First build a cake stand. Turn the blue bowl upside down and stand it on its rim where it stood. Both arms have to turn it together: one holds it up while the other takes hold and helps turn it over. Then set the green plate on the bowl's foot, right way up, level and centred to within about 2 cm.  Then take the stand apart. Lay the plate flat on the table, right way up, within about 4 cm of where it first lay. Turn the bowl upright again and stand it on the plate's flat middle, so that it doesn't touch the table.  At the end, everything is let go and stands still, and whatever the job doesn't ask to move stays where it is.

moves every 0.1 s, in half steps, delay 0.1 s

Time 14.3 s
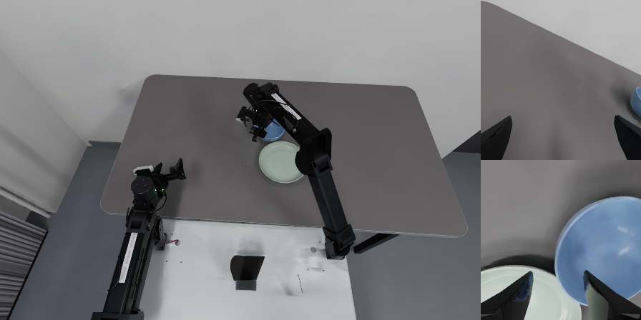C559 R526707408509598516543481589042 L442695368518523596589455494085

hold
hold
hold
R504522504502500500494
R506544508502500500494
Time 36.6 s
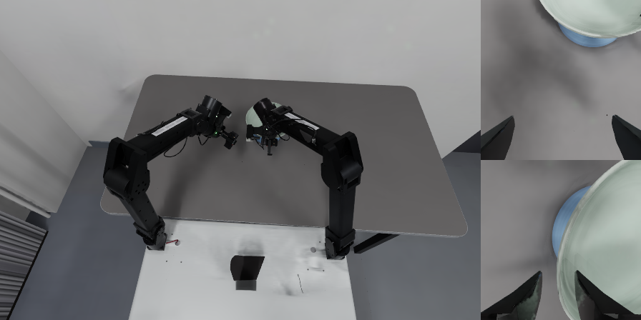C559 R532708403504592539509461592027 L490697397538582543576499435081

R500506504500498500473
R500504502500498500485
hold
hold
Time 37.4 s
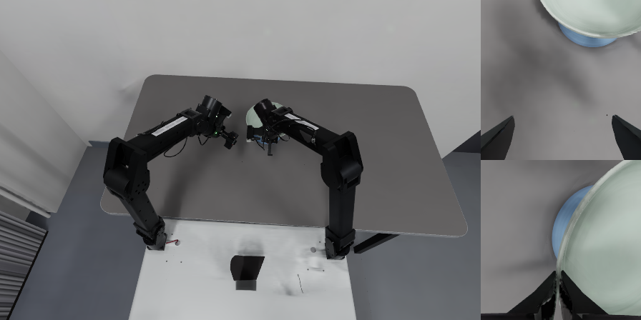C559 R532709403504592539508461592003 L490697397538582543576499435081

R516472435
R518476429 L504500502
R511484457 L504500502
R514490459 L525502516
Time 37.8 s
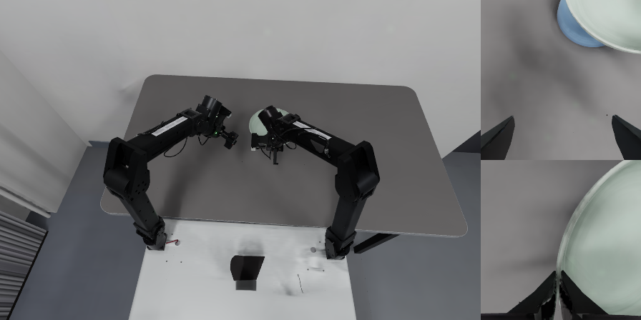C559 R536704390503593538507462592003 L490697397538582543576499435081

R519498445 L546502529
R522496433502500500498 L554504533
R517498443 L558506536
R515504451 L560508538
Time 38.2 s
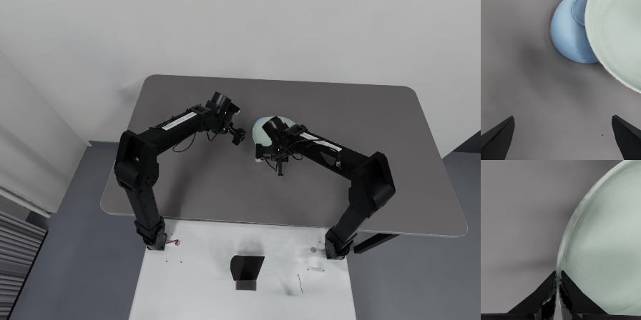C559 R539705378503593537506463593003 L498697403539581543575499434081

R515506455 L561512540
R510500475 L536510524
R509504479506502500498 L538510524
R510510471506502500498 L550512533
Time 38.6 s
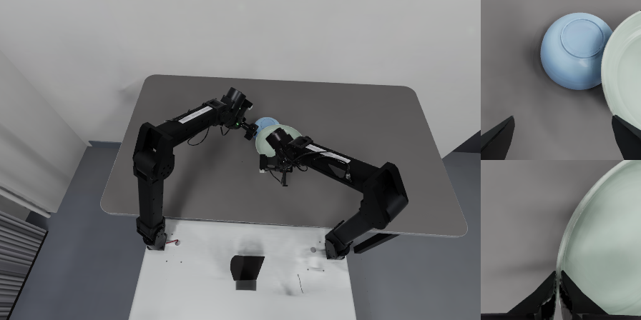C559 R542707370503593537506463593003 L509698409539581543575499434081

R512516461 L563516540
R507506482 L537516520
R507514484506502502498 L535518522
R509524479506502502498 L546520531
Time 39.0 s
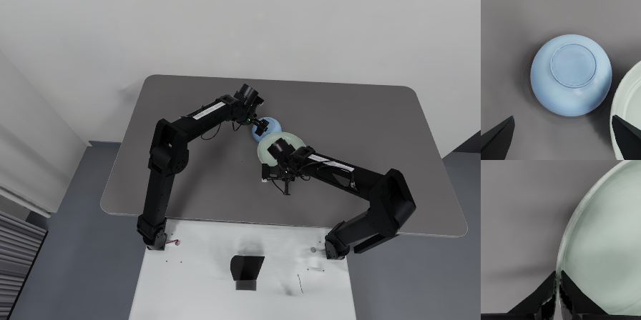C559 R544711364503593537505463593003 L519700415540581543575499434081

R510534469 L558528538
R505518486 L537524518
R502522494506502502498 L523524511
R502534496506502502498 L521526515
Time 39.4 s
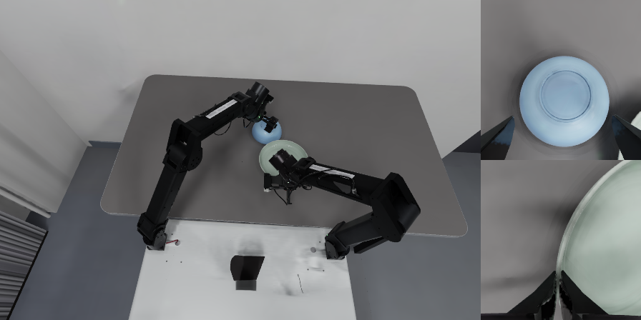C559 R546718358503593537505463593003 L528703420540581543575499434081

R502534496 L515528513
R500522504506502502498 L504528504
R496506506506502504526 L500514502
R498502502502502502526 L500508502
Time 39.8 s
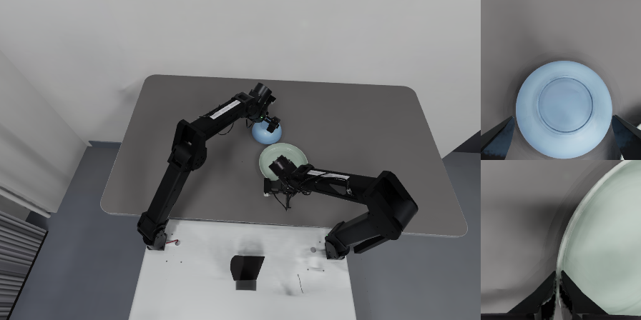C559 R546723358503592538505461592006 L530706422539582543575499434081

R500500500500502500519 L500508502
L500508502
L500508502
R500496500 L500510500
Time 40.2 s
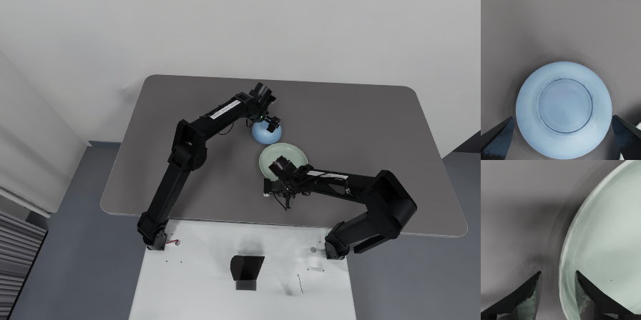C559 R546724358503592538505461592027 L530706422539582543575499434081

L500508500
R500482492
R499470486
R499468488
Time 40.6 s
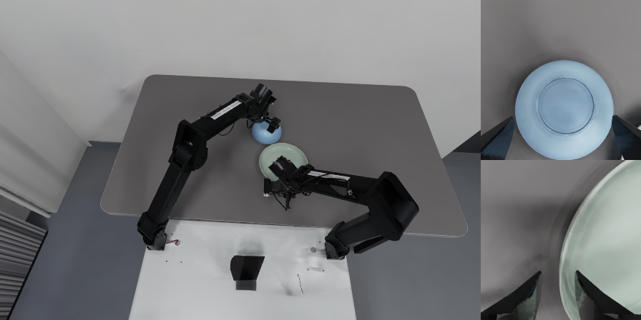C559 R546723357503592539506461592027 L530707422538582543576499435081

R503476490
R503480490
R502480492
R502482494
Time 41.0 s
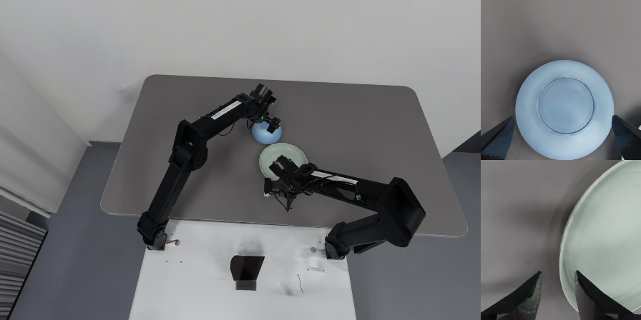C559 R546718355503592539506461592027 L530707422538582543576499435081

R502484494
R502484494
R502484496
R502488498
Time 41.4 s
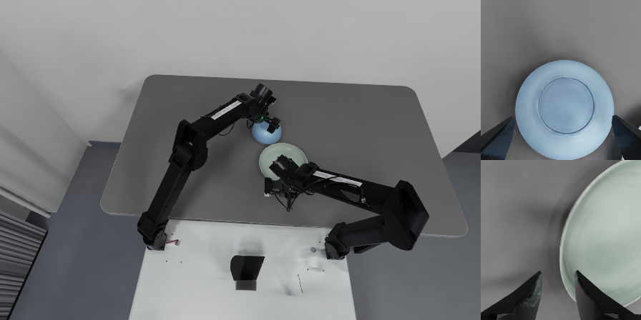C559 R545714354502592539506461592027 L530707422538582543576499435081

R502494498
hold
hold
hold
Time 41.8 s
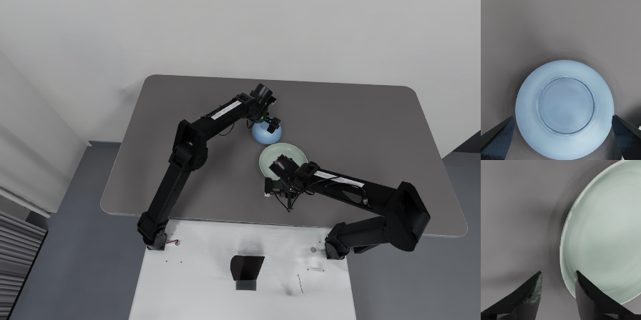C559 R546713353503592539506461592027 L530707422538582543576499435081

hold
L508518507
L515538513502500502500
L517544515
L517534513
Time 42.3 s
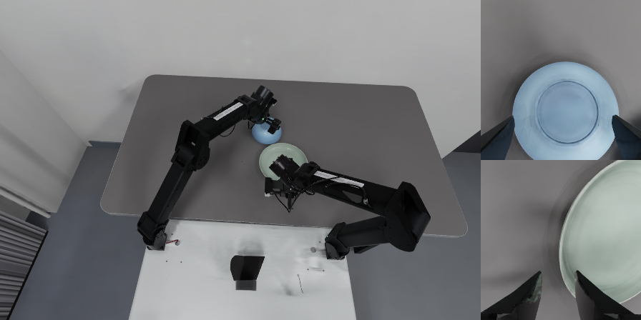C559 R546713353503592539506461592027 L531712424537582543576500435081

L513516511
L507508510
L502502506
hold
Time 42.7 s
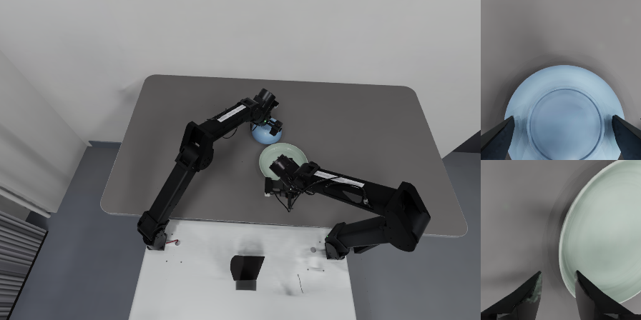C559 R546713353503592539506461592027 L533715425537582544576500435081

L500502500500500500460
L500502500500500500460
L500504498498500500460
L498508494498500502460
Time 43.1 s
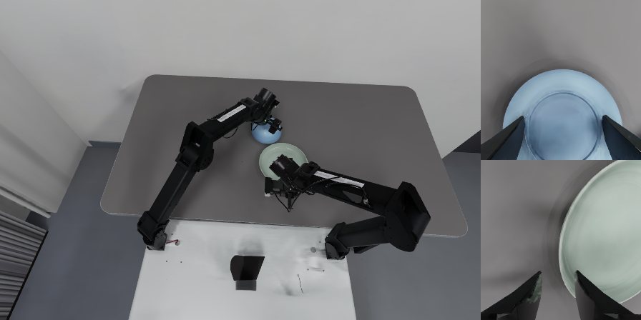C559 R546713353503592539506461592027 L534715426538581545576500435064

L498508496498500502460
L498506496498500502460
R498486502501498512514 L493494490
R498474502499496524514 L491480487
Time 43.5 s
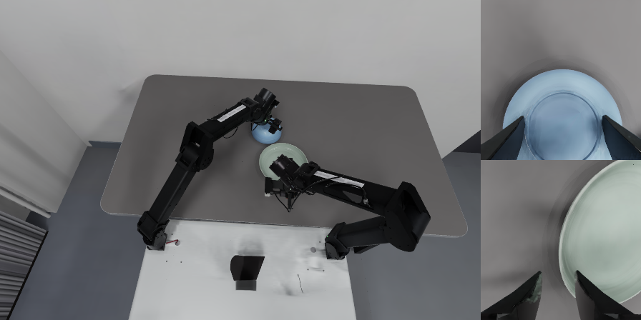C559 R546713353502592539507461592030 L534715426538581545576500435064

R494464502498494534508 L485466479493496486490
R490466501496492538500 L484452475492494470490
R488464503497492542500 L488438475491490456490
R486464505497490542500 L489430481495488450490
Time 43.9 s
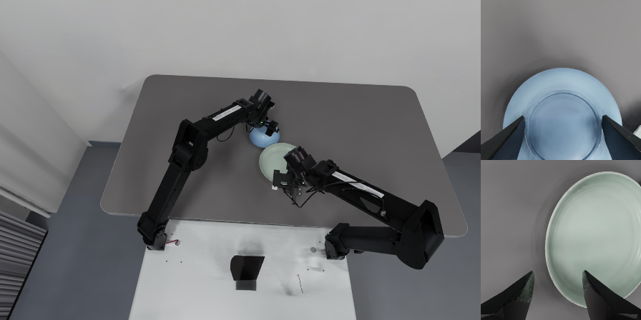C559 R546706355486591540513462591040 L530713420540583540577494437064

R484464507497490544500 L489426477495488448490
R482464507499490544500 L490428473495490448490
R481464509499490544500 L486430469495490448490
R481466511499488544500 L482432467495490448490
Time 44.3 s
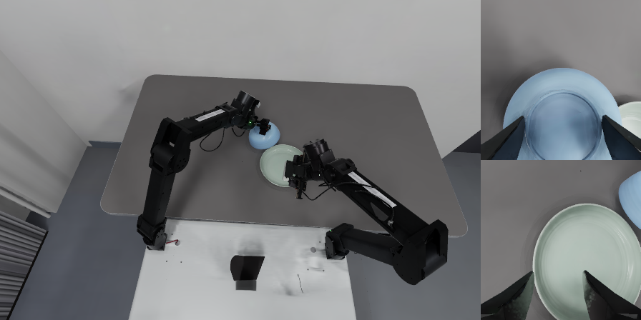C559 R544698357458583538522469592040 L525705412559572538577465446064

R481466513501488544500 L480432467495490448490
R479466513501490544500 L482430465497490448490
R479468513501490544500 L482432465497490448490
R479470513499490546500 L482434463497490448490
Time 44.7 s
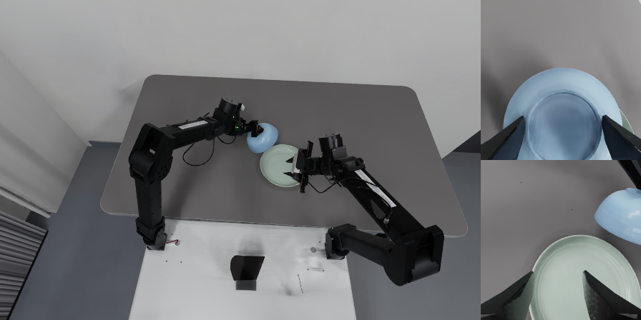C559 R542692360437569536526476593040 L519699404573556538568441456064

R481470513499492546500 L482434465495490450490
R481470513501492546500 L482434465495490450490
R481472513501492546500 L484436467497490450490
R483474513501492544500 L486440471497490450490
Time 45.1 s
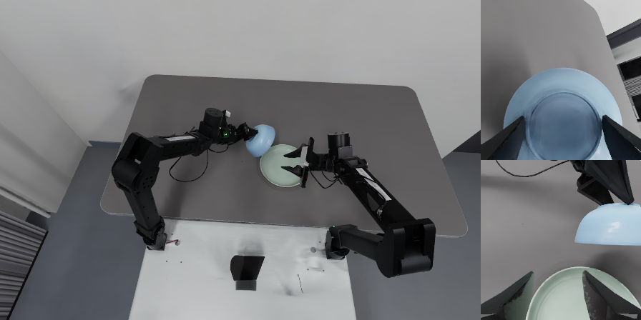C559 R539688363419549533529484594040 L515693395583539540553421467064

R488482507500494530500 L493448484502492464490
R488482507502494528500 L495448488502494466490
R488486507500494530500 L495450486502494466490
R490486505500496528500 L495452484502494468490
